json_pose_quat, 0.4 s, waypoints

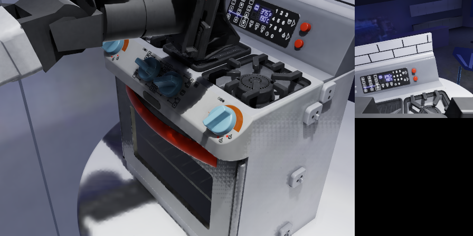R 550 -64 436, 97 -19 -12, -21 -96 -17, 37. Camera 147 -413 670, 54 60 -58, 74 -67 0
{"arm": {"position": [0.550, -0.064, 0.436], "rotation": [0.007, 0.736, -0.134, 0.664], "gripper": 0.037}}

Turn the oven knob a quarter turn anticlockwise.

{"arm": {"position": [0.454, -0.013, 0.411], "rotation": [-0.085, 0.757, -0.349, 0.546], "gripper": 0.036}}
